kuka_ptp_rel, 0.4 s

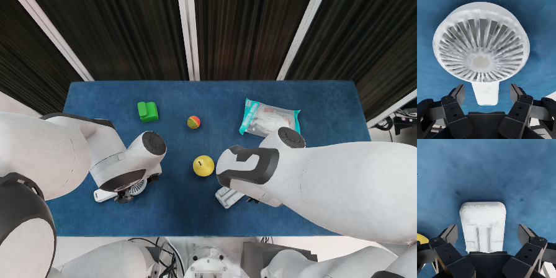R joints 35 0 -7 -166 49 155 -13, 256 -88 33, -20 25 -95, -77 -64 -1, 85. L joints 28 1 -29 -167 54 137 -31, 238 331 37, -22 55 -80, -92 -40 -2, 66. Camera 112 7 857, 36 2 -93, 4 -100 -1

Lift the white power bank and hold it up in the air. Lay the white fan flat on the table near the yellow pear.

R: PTP_REL {A1 -0.01, A2 0.03, A3 0.11, A4 0.07, A5 0.03, A6 0.06, A7 0.04}
L: PTP_REL {A1 -0.06, A2 0.02, A3 0.07, A4 0.09, A5 0.11, A6 -0.14, A7 0.07}
L: GRIP(66.0)
